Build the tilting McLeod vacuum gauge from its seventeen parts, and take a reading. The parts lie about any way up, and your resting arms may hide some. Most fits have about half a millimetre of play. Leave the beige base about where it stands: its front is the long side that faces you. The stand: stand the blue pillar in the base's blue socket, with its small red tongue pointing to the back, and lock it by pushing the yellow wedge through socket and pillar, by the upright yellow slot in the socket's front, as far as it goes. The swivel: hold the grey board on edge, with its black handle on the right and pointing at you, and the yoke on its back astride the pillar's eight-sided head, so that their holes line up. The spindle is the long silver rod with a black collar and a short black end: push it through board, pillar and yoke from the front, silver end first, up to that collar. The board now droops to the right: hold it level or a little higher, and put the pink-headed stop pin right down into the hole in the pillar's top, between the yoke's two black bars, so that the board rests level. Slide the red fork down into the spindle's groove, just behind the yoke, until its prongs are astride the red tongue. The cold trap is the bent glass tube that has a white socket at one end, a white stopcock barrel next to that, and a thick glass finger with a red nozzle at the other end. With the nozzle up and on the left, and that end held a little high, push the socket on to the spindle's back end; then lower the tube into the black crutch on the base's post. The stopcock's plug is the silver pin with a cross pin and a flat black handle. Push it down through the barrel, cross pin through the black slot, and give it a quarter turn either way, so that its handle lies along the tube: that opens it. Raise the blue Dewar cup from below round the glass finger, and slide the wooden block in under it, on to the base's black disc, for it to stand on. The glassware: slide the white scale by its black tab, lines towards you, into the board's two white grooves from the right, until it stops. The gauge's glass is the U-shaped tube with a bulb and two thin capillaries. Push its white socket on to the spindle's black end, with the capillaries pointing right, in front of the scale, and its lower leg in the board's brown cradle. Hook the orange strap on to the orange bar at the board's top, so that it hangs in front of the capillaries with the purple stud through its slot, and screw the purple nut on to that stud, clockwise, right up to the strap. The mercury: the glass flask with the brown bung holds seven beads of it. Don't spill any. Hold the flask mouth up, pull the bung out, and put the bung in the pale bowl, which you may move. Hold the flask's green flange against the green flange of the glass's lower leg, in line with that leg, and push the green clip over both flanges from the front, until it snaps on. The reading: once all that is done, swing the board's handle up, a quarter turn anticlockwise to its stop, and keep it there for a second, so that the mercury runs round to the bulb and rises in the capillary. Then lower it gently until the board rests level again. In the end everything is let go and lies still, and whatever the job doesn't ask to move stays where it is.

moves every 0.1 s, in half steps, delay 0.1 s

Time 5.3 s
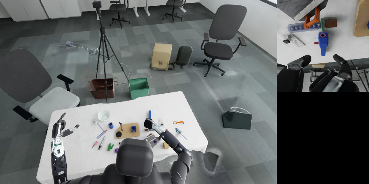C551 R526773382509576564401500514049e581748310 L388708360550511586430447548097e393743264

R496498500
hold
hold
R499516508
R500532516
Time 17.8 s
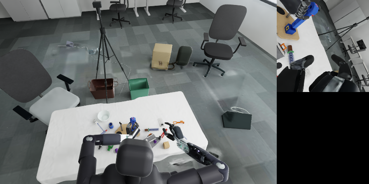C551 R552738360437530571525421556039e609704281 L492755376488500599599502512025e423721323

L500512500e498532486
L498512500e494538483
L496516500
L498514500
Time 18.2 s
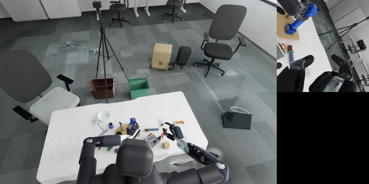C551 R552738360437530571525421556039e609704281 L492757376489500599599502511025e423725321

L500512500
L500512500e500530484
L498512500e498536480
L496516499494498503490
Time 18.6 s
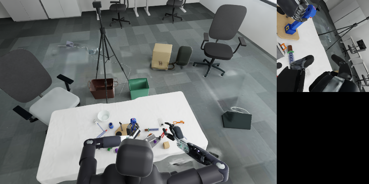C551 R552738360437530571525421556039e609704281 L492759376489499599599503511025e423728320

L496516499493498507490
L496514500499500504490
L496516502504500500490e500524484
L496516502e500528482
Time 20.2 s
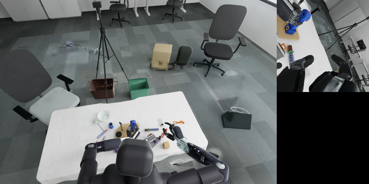C551 R552738360437530571525421556039e609704281 L492767376489499599599503511025e424736316

L498506498
L498506498
L498506498
L498504498
L498504500
L498504500
L498504500
R500510498491494495494 L498504500498500500524
R500518496480488488494 L498504500498500500524
R501524496471480481500 L500496486498500500518
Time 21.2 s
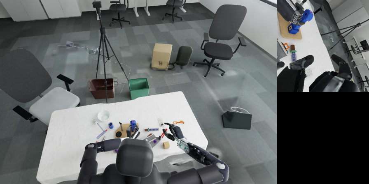C551 R551740359435536567521423561039e609704281 L492768376489500599599503511030e424736315

R501526496465476478500 L503482473500500500506
R501532496458470473500 L503474461500500498505
R499536494452466470500 L501472458
R499538494450466468500 L488476465496500486500
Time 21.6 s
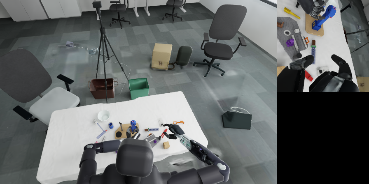C551 R552748358434564538493444583039e608703282 L492764370488501599599503511037e422736314

R498540496450464468500 L475480477493498473500e461520465
R496536499454468473500 L458480487487494463500e454526451
R496532499459470477500 L452482486484494456500
R496526499467476480500 L440480485483494448500
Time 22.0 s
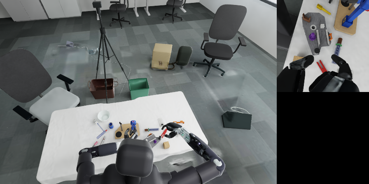C551 R552756356446584494463482591039e607709288 L487760365488510599598483513037e414739307

R496522500474480483500 L432478486480492440500
R496512502487490490500 L426476485480492438500e440512421
R496502502 L424474485480492436500e445510414
L421478484478490434500
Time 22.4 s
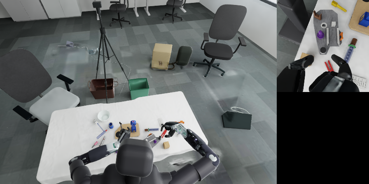C551 R552760356456587476452500588039e605713295 L475755362494529596580445522037e402741294

L421476484478490434500
L423476483478492434500
L421476484480492434500
L421476484480490436500
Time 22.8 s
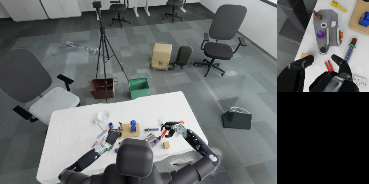C551 R552760356457587476452500588039e605713295 L460750358509545589544418537037e394741278

L423476483478490436500
L425476483478492436500
L423476483480490436500
L425476481480490434500
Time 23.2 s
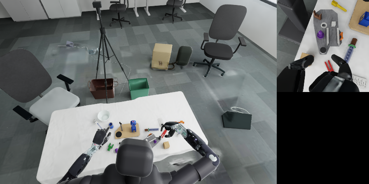C551 R552760356457587476452500588039e605713295 L445745355528551582500415553037e392741262

L427476481480492434500
L429476483480492438500
L432478484480492440500
L440480487483492448500
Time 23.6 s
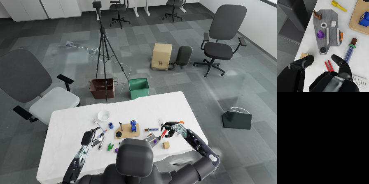C551 R552760356457587476452500588039e605713295 L431740351547545576460435564037e395742251

Re499490504 L446482489486494453500
Re499490504 L469490494493496475500
L488498500497498494500
hold
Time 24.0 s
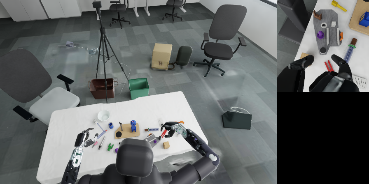C551 R551760356457587476452500588039e605712295 L423737349556538574443453567037e397744247

hold
hold
hold
hold
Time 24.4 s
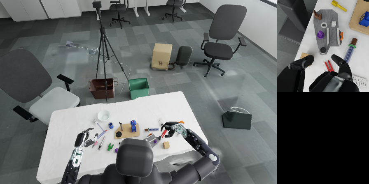C551 R551760355457587476452500588039e605712295 L423737349556538574443453568037e397744247

hold
hold
hold
R494518497
R489536493498498500500
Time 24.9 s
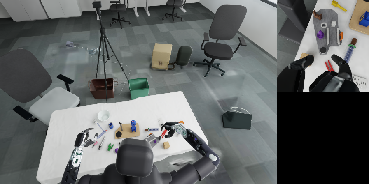C551 R551760356457587476452500588039e605712295 L422737350556538574443453567037e397744247

R483552490
R483554490
R485548490
R487540492
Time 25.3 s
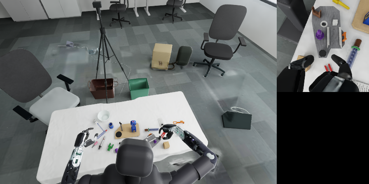C551 R548769354457587475451500587039e604715297 L422737350556538574443453567037e397744247

R489532493
R493526493
R495520495
R496516497
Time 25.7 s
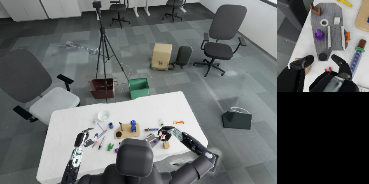C551 R547775353457587475451501587039e603718298 L422737350556538574443453567038e397744247

R496508499500500500463
R498504498500500500463
R500502498500500500487
R500502498500500500487
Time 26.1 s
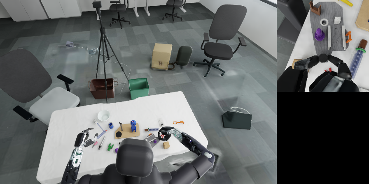C551 R546776353456587475451500587017e603718298 L422737350556538574443453567038e397744247

R500502498500500500487
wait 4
R498486498
R498468498
R504458503510500503490
R509460507521502505490
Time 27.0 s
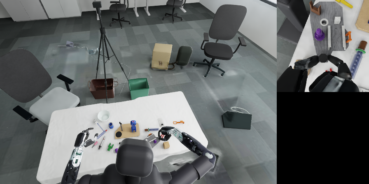C551 R546773352457587476451500587017e604717297 L422737350556538574443453567038e397744247

R517464508533504510490
R521468507542506511490
R529466506552508512490
R531462506558506515490
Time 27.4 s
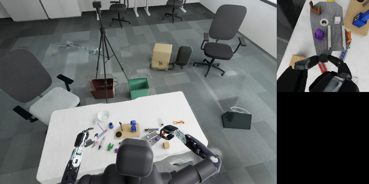C551 R550766354450587501455473585017e607711291 L422737350556538574443453567038e397744247

R535460508563508516490
R535458508565508518490
R535460506565508518490
R535462508566510516490
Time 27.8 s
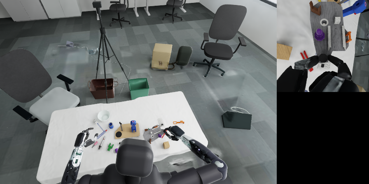C551 R556757356441568543466431564017e608705283 L422737350556538574443453567038e397744247

R535464508564510516490
R535464510563508516490
R532468510556508515490
R537470507559512517490e501648425
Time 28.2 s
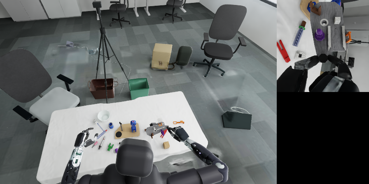C551 R561749358437537568476407529017e609709280 L422737350556538574443453567038e397744247

R547474504556514515490e490656423
R557474503554518515490e474656425
R550488500532516510490e477600448
R524500499507508507490
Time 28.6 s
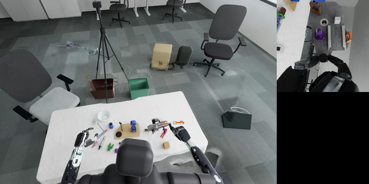C551 R566744359438508578485401499017e607730271 L422737350556538574443453567038e397744247

R504498501
hold
hold
hold
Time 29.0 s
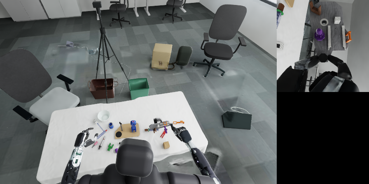C551 R567744359440506580487401498017e606734269 L422737350556538574443453567038e397744247

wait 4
L511508495505504511492
L523516491509508523492
L536526485512514533500
L544530480513518539500
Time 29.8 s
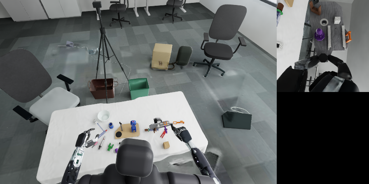C551 R567744359440506580487401497017e606734269 L425739349554541574451444567037e397743247

L552538477516522546500
L559540474519524554500
L565544472519526558500
L567546469522528560500
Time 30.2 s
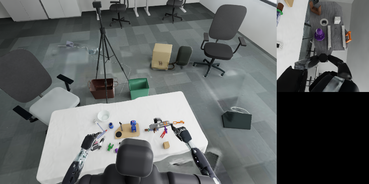C551 R567744359440506580487401497018e606734269 L436747344547551572487423563037e395740247

L567546471522530560500
L567544471522528560500
L567542471524528560500
L569544471522528560500
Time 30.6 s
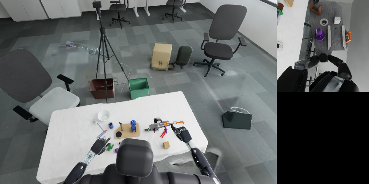C551 R567744359440506580487401497018e606734269 L449757338536558573535419548037e392738251

L569544471522528560500
L569542473522528560500
L569542473522528560500
L571542473524530560500
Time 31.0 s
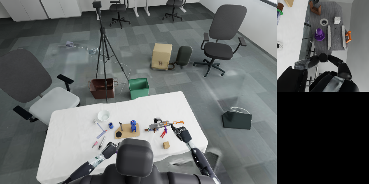C551 R567744359440506580487401497018e606734269 L462767333523560576576440525037e391739260

L571542473521528558500
L569542473521528558500
L564536476520526550500
L558532479518522544500
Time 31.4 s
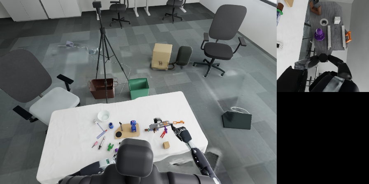C551 R567744359440506580487401497018e606734269 L475777328512555582597476502037e396745272

L548526482513518537500
L540520485512516531500e531510557
L523512491506510515500e517500540
L512502497502504504500
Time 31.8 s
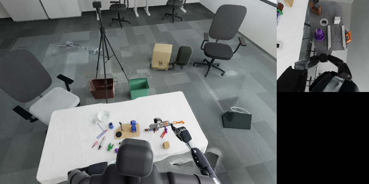C551 R567744359440506580487401497018e606734269 L483782324508550586599502490037e403748281

L504500498
L504500498
hold
hold
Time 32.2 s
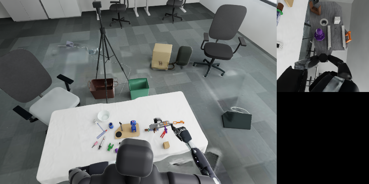C551 R567744359440506580487401497018e606734269 L484782324508550586599503489037e403748283

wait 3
L501514510
L503528522
L504536534
L505536538e513492539
L504530534e511490541
